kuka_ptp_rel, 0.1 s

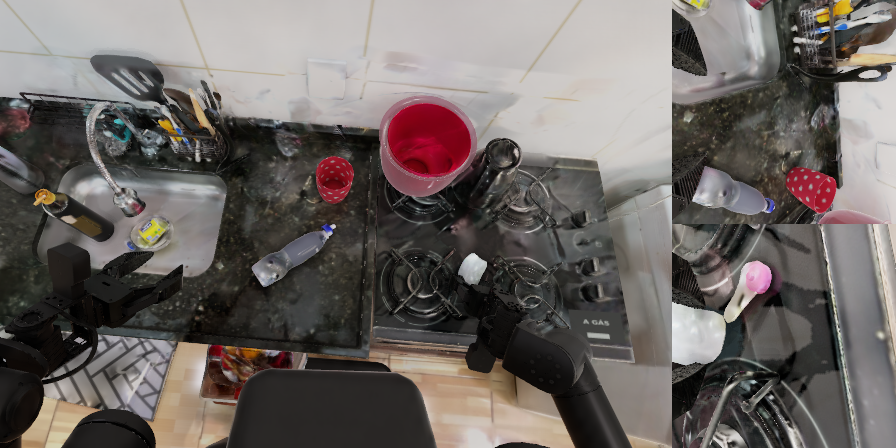R joints 24 -48 -7 -127 95 -47 48, 361 -344 136, 54 -8 -84, 15 99 0, 51. L joints 39 29 56 -154 60 74 -18, 311 318 300, 68 -34 -65, -31 -94 15, 70. Camera 153 8 1036, 34 -2 -94, 7 -100 4

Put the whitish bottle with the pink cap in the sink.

R: PTP_REL {A1 -0.24, A2 -0.08, A3 0.00, A4 -0.23, A5 -0.19, A6 -0.10, A7 0.49}
R: GRIP(11.5)
L: PTP_REL {A1 -3.90, A2 4.12, A3 -1.86, A4 4.84, A5 9.73, A6 1.79, A7 8.07}
L: GRIP(69.9)
